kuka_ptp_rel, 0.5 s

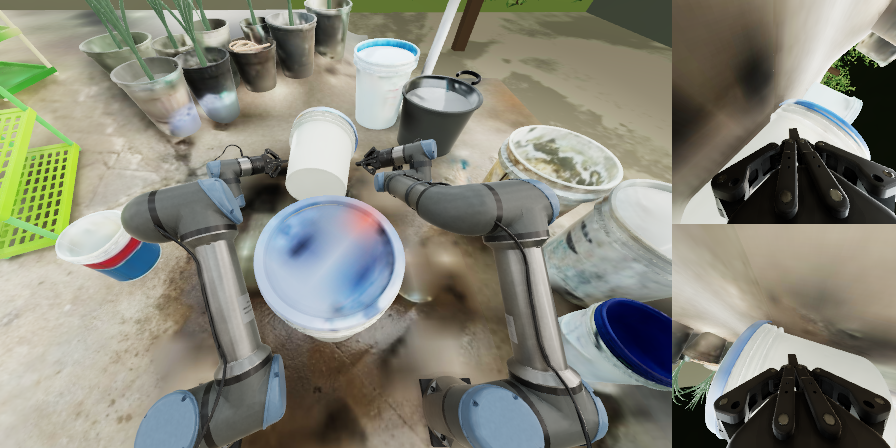R joints -82 -151 -64 -14 139 112, 867 -115 100, 32 81 -49, -91 13 -39, 0. L joints -71 -152 -70 -6 26 -79, 898 223 93, 58 -75 -33, 60 11 79, 0. Camera 76 -1 767, 57 -1 -82, -1 -100 0

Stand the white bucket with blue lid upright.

R: PTP_REL {A1 0.06, A2 -0.35, A3 0.10, A4 0.90, A5 -0.26, A6 0.59}
L: PTP_REL {A1 -0.12, A2 -0.75, A3 0.49, A4 1.88, A5 0.52, A6 -0.78}
L: GRIP(0.0)
